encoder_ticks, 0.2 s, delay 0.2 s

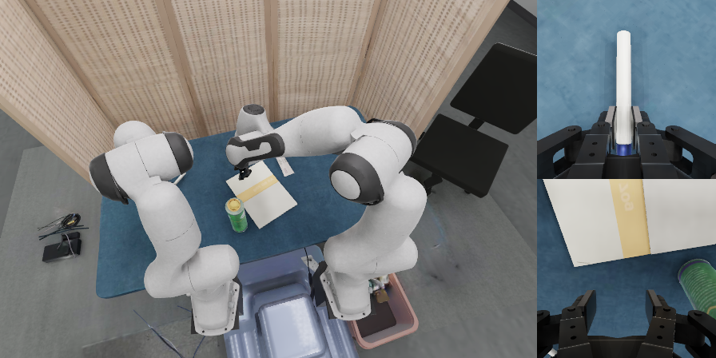R joints -4 11 42 -129 12 141 54, 415 123 185, -9 25 -96, -95 -33 0, 44. L joints 8 22 17 -136 -71 151 80, 468 450 44, 33 -24 -91, -59 -81 0, 13. Camera -186 43 1126, 51 -3 -86, -9 -100 -2
2006,2168,2527,582,2185,3652,2667,44,2144,2295,2243,503,1239,3768,2961,13

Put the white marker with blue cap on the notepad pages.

2006,2168,2527,582,2185,3652,2667,44,2120,2194,2271,454,1377,3731,2901,0
